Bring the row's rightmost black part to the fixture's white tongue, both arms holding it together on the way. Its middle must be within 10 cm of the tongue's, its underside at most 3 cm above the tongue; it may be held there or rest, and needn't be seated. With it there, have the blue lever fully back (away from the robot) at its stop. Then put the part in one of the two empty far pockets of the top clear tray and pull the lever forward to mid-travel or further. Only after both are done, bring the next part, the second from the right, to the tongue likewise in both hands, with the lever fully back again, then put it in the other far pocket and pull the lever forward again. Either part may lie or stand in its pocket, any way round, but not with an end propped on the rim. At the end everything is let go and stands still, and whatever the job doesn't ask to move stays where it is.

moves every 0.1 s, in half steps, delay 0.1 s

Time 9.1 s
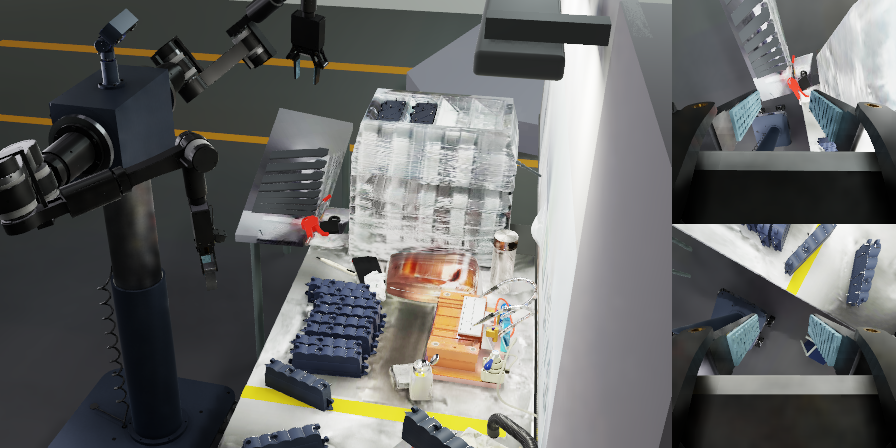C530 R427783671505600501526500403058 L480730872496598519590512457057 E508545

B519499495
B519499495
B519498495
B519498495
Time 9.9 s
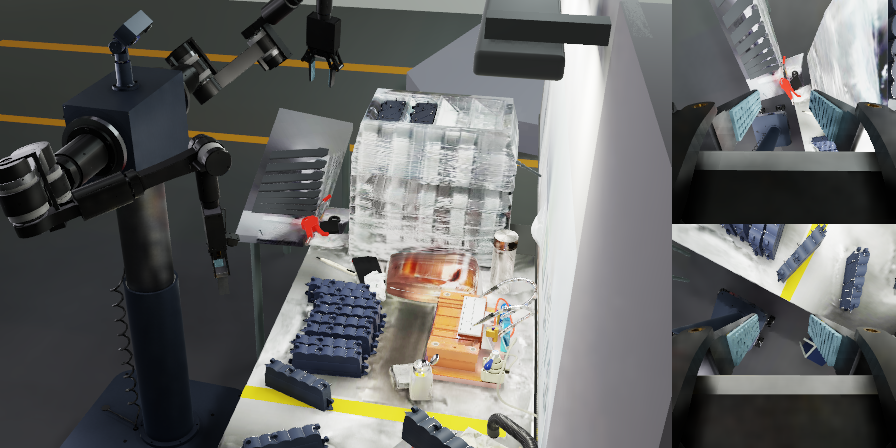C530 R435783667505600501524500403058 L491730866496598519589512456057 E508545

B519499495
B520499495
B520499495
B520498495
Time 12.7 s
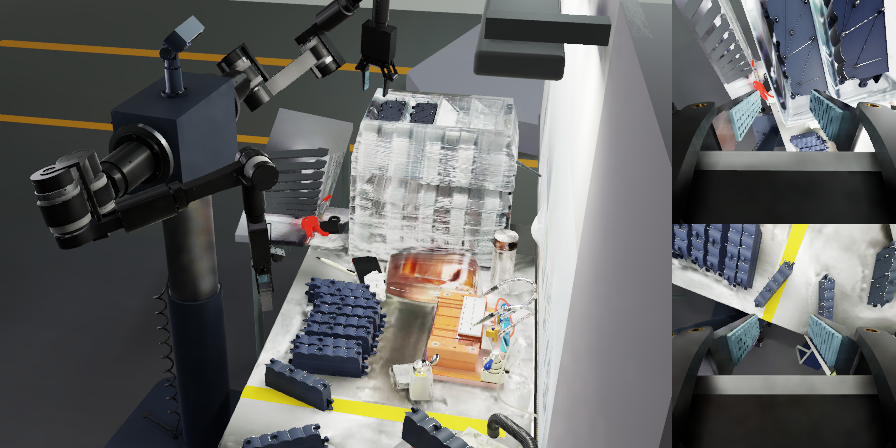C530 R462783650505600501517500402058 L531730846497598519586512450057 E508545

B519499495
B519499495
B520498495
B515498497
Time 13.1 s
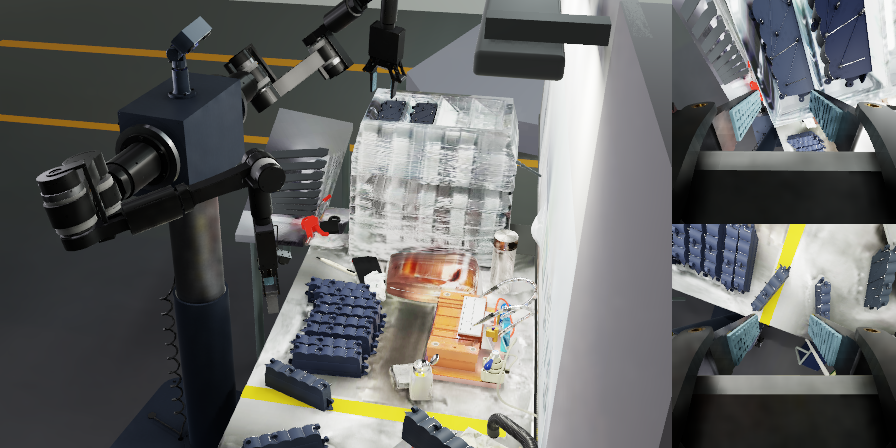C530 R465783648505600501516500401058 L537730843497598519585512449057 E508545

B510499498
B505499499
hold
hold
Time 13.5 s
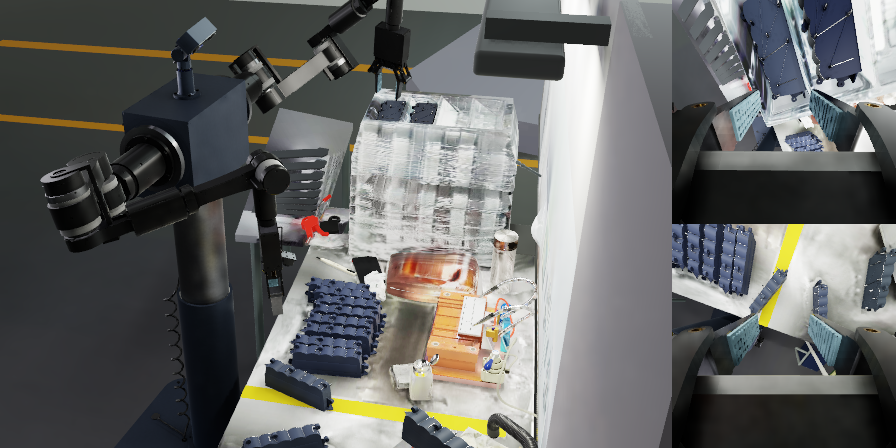C530 R467783647505600501516500401058 L540730841497598519585512449057 E508545

hold
R504502499
R516514500503508503500
R531528501506516507500
R542546503506522509500
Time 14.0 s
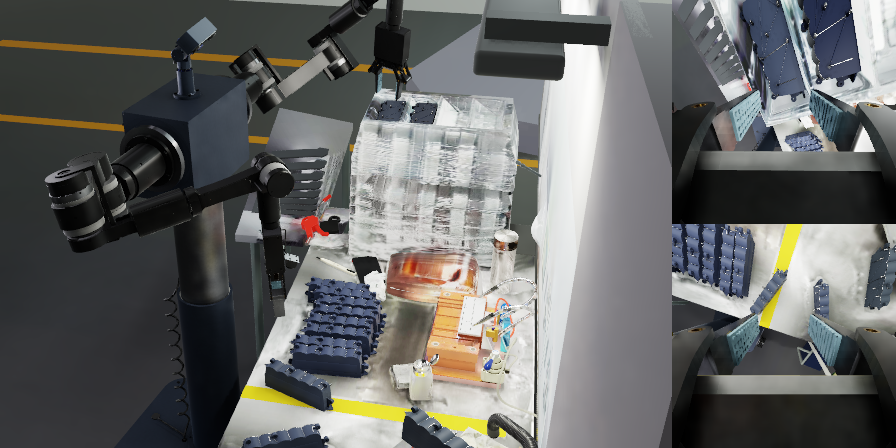C530 R470785646504600502511502401058 L540730841497598519585512449057 E508545

R546564506507528511500
R550580511507534515500
R549594516506536517500
R544604521504536518500
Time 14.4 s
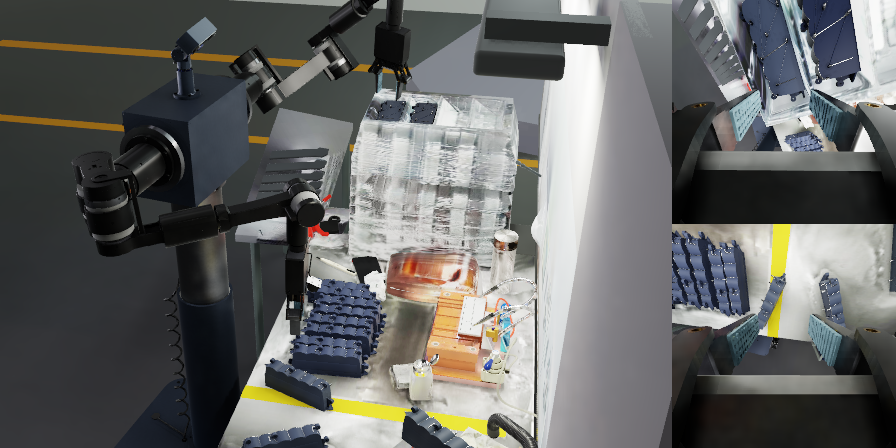C530 R480799647496600507487507401058 L540730841498598519585512449057 E508545

R534614525504536518500
R523612530502534518500
R513612532500532518500
R503602532500528516500
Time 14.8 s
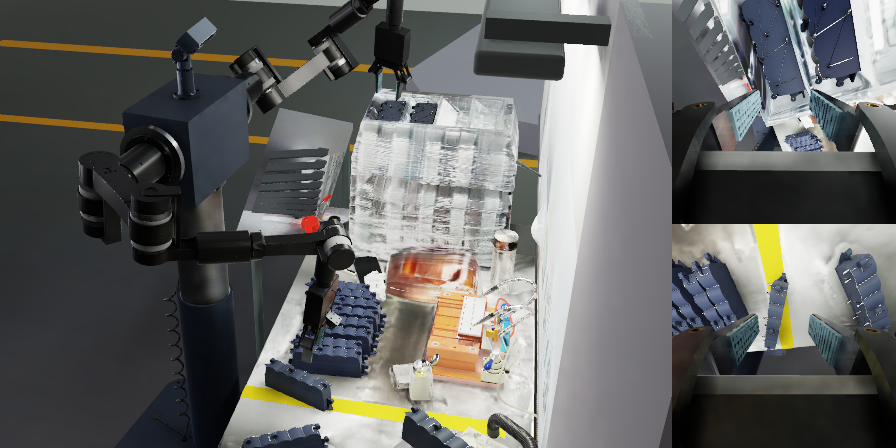C530 R487822652486598512460505409058 L540730841497598519585512449057 E508545

R498584529499524515500
R495566524500518510500
R495540515499510506500
R497512507
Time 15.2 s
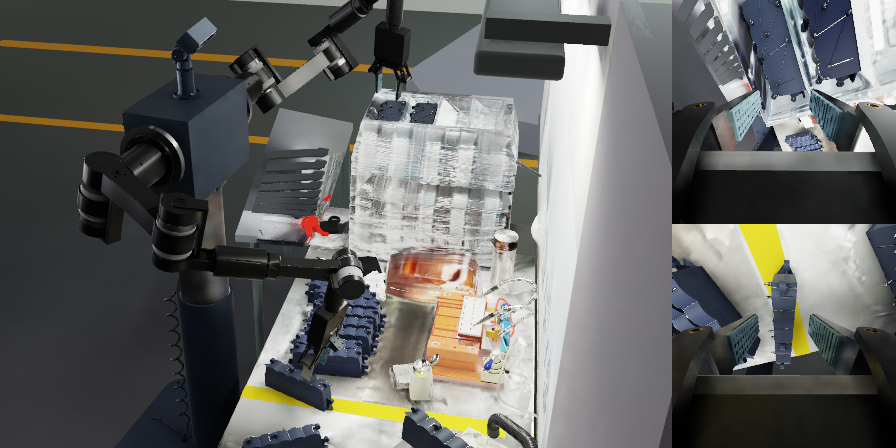C530 R487839657479597514445501416058 L540730841497598519585512449057 E508545

hold
hold
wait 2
R498512500
R497524503
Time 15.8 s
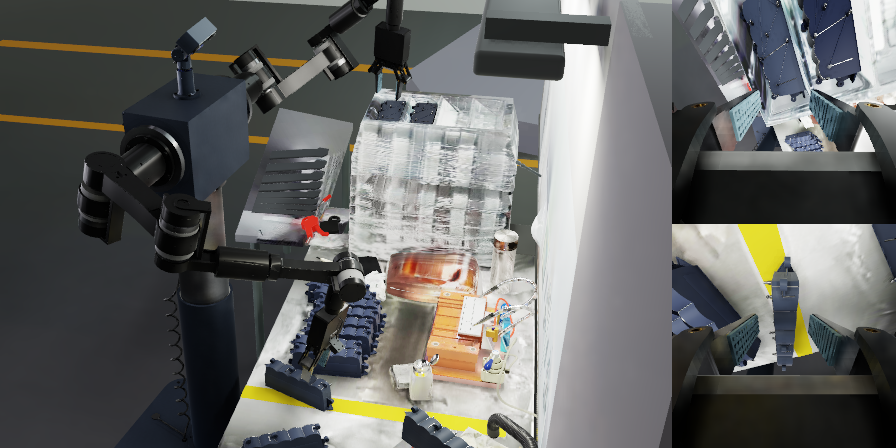C530 R487840658478597514445500417058 L540730841497598519585512449057 E508545

R495528503
R495522503
R495522503
R495526503
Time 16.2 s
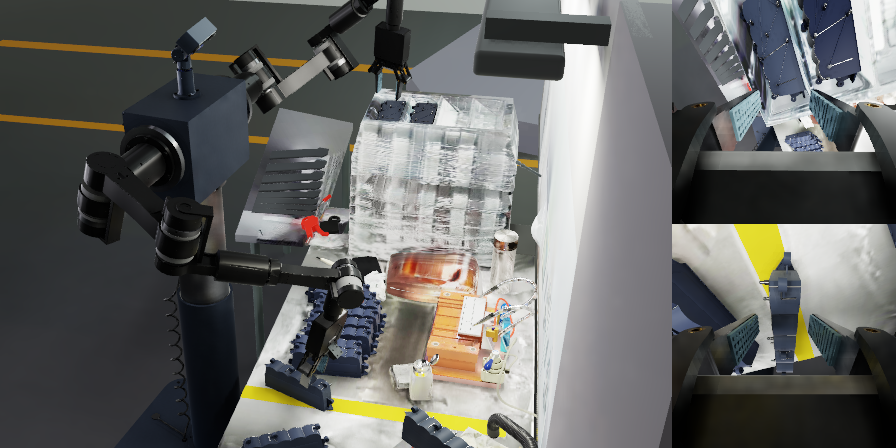C530 R486845658478597514444500417058 L540730841497598519585512449057 E508545

R495524503
R493524504
R493526504
R495524503
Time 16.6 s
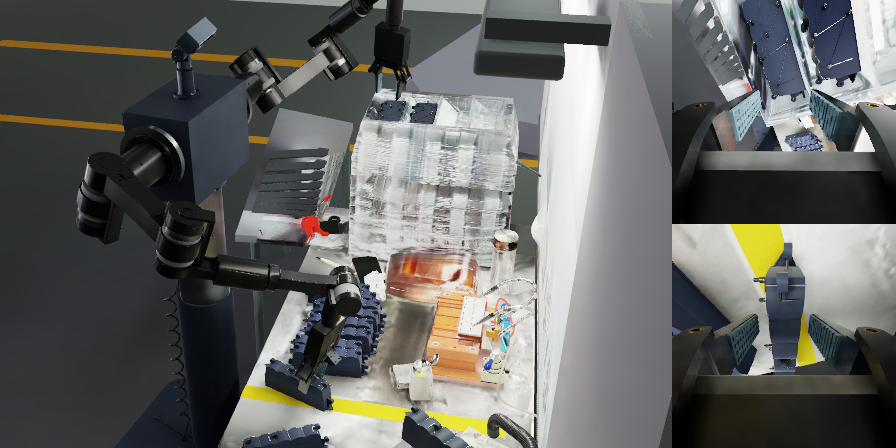C530 R485851659478597514444500417058 L540730841497598519585512449057 E508545

R497512503500498500495
R498502502500498500495
R500500500500500500491
R500500500500500500491
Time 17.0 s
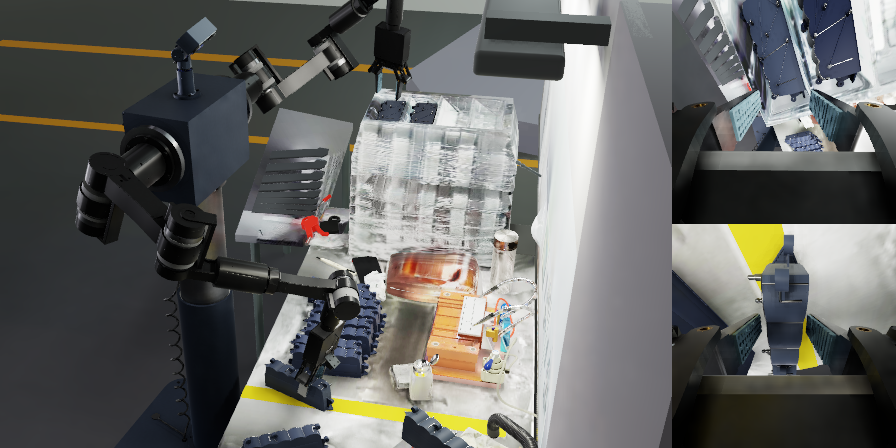C530 R484853659478597514445500417052 L540730841497598519585512449057 E508545

R500500500500500500491
R500500500500500500491
R500500500500500500491
R500500500500500500491
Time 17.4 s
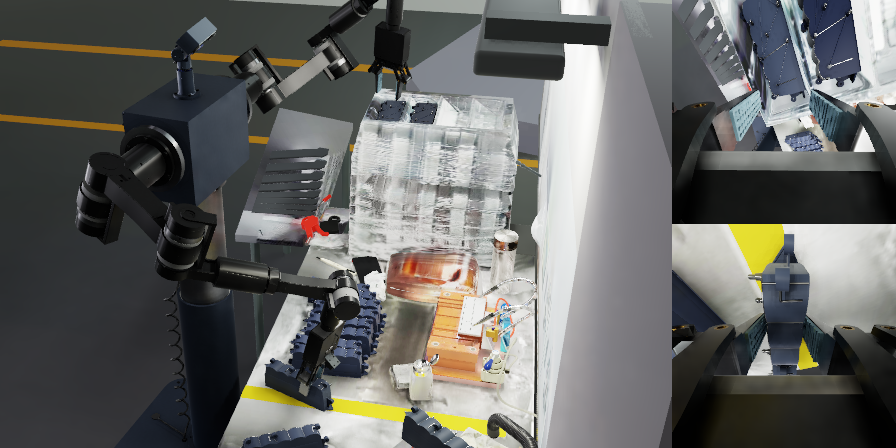C530 R484853659478597514445500417038 L540730841497598519585512449057 E508545

R500500500502500500491
R500500500500500500491
R502500500500500500495
R500498500500500500495
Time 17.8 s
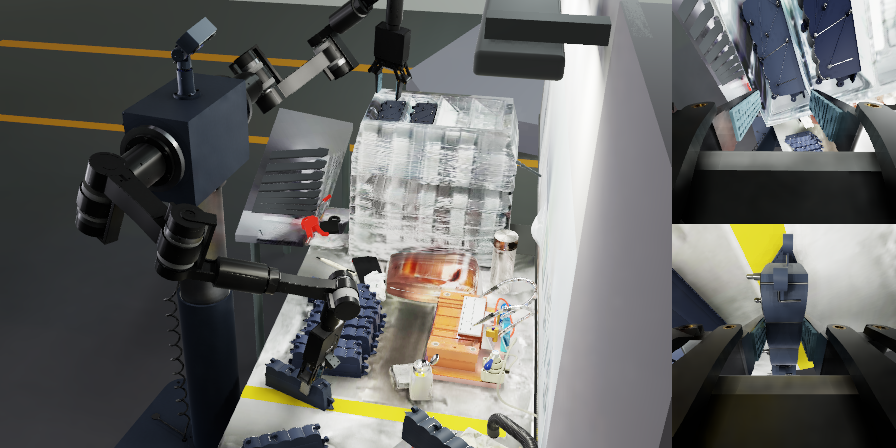C530 R484853659478597514445500416034 L540730841497598519585512449057 E508545

R500486500500500500495
R500476498500500500506
R500472498
R500472500
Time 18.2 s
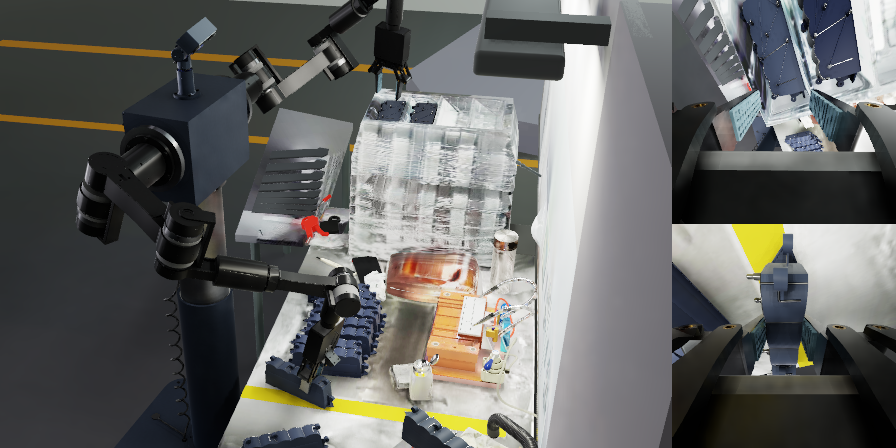C530 R484850659478597514445500416034 L540730841497598519585512449057 E508545

R502472500
R502472500
R500470500
R500472500
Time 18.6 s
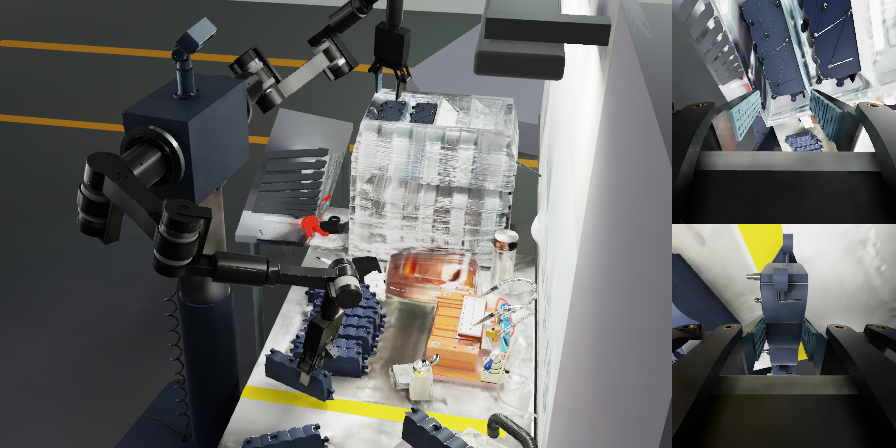C530 R484845659478597514445500416034 L540730841497598519585512449057 E508545

R500472500
R500470500
R500470500
R502472500
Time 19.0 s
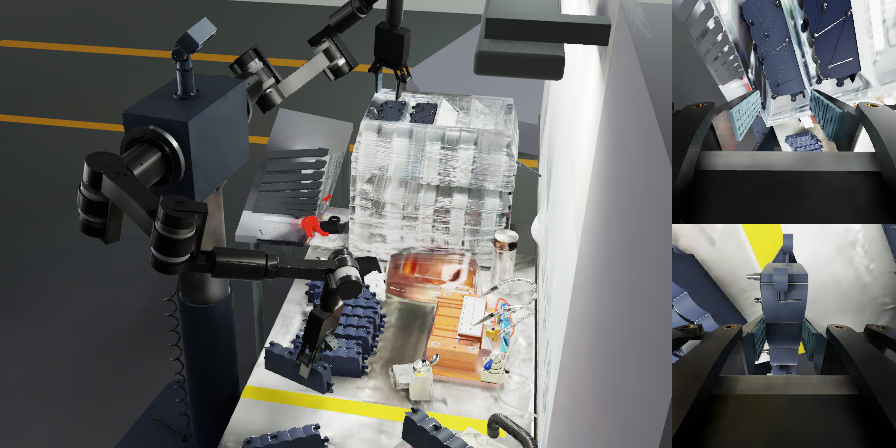C530 R484839659478597514445500416034 L540730841497598519585512449057 E508545

R502474500
R500472500
R500472500
R502472500
